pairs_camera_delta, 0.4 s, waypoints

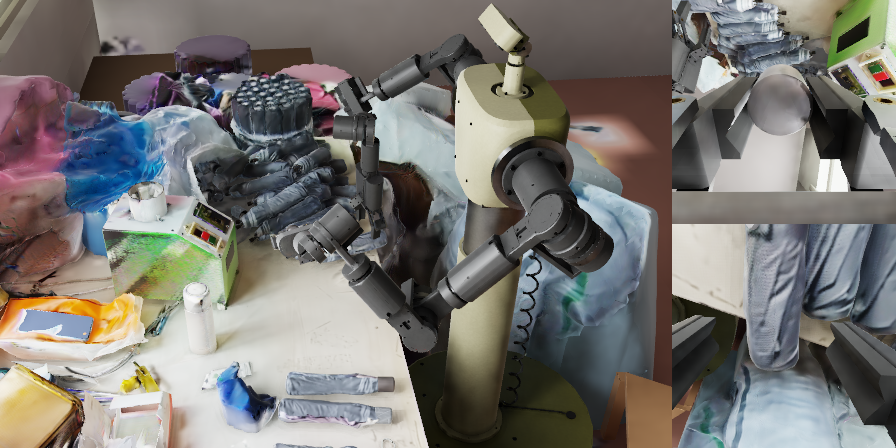R 89 9 2168, 1 71 70, -46 -62 63, 70. L -94 21 1728, -15 -7 99, -95 29 -13, 31. Camera 1315, 0 -83 -56

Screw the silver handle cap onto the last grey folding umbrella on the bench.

R: position x=+24 y=+17 z=+32 rotation rx=+0.7 ry=+2.0 rz=-1.9 grip=+5 | L: rotation rx=+0.0 ry=+0.0 rz=+0.0 grip=-31
